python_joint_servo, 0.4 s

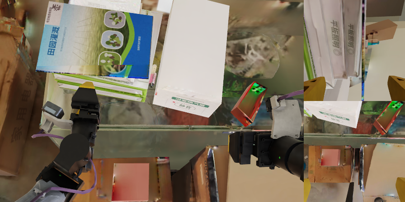R joints -13 78 98 -83 -7 -11, 280 -302 305, 46 2 -89, 1 -100 -2, 93. L joints -34 100 44 54 -29 -90, 435 62 198, 100 -8 -4, 4 -3 100, 66. Camera 148 -8 856, 37 -12 -92, -5 -99 11
right.servo_j([-0.227, 1.363, 1.710, -1.451, -0.124, -0.201])
right.gripper.move(0.093)
left.servo_j([-0.592, 1.750, 0.766, 0.936, -0.510, -1.568])
left.gripper.move(0.066)

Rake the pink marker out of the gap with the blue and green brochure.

left.servo_j([-0.555, 1.832, 0.926, 0.887, -0.475, -1.570])
left.gripper.move(0.081)
